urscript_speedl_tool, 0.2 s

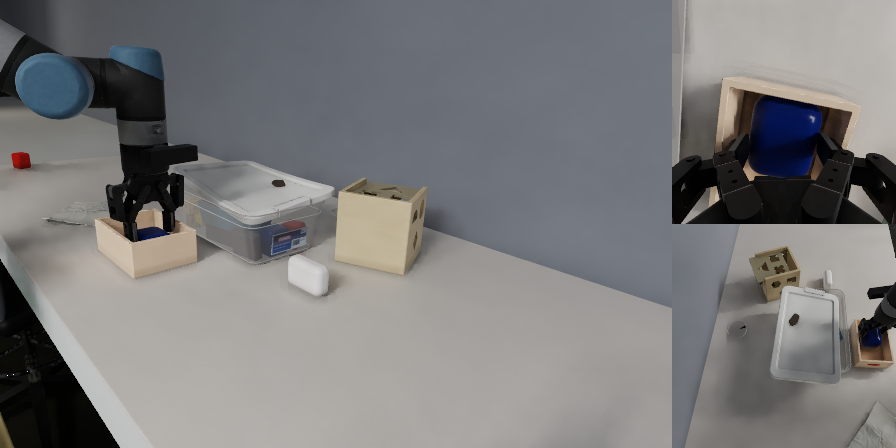R -313 286 753, 0 100 0, -53 0 -85, 64. Camera 348, 2 32 95, 100 -6 0

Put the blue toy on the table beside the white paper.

speedl(in_tool([-0.007, -0.004, -0.002, -0.02, -0.01, -1.39]), a=5)
rq_move(62)
